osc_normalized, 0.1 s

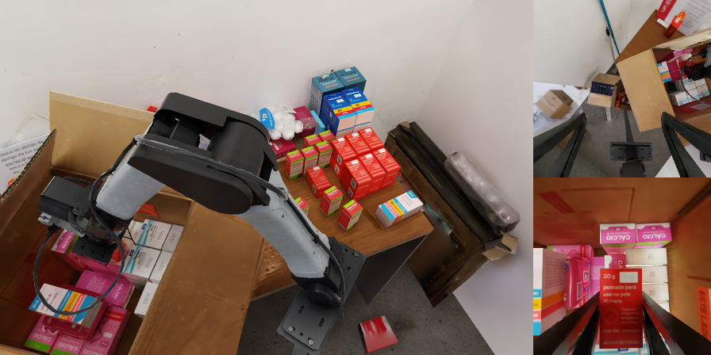R 438 -74 178, 47 14 -87, 31 -95 1, 50. L 268 277 491, 45 1 -89, 3 -100 0, 98. Camera -21 -11 831, 32 -49 -81, -84 -54 -1

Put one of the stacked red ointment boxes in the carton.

[0.002, 0.000, 0.010, 0.006, -0.005, 0.000, -0.25, 0.000, 0.000, 0.000, 0.000, 0.000, 0.000, -1.00]
